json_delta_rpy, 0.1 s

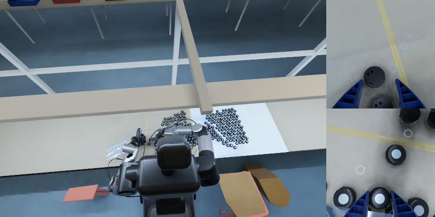R 309 75 18, -10 46 -88, 98 21 0, 28. L 391 203 26, 62 -22 -75, -23 -97 10, 42. Camera -95 21 1420, 49 -3 -87, -8 -100 -1

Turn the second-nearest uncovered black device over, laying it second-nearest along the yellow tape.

{"right": {"position": {"x": -0.7, "y": -0.1, "z": -0.1}, "grip": 0.17}, "left": {"position": {"x": -0.7, "y": 0.7, "z": 1.4}, "rotation": {"roll": -1.0, "pitch": 0.4, "yaw": 0.5}, "grip": 0.42}}
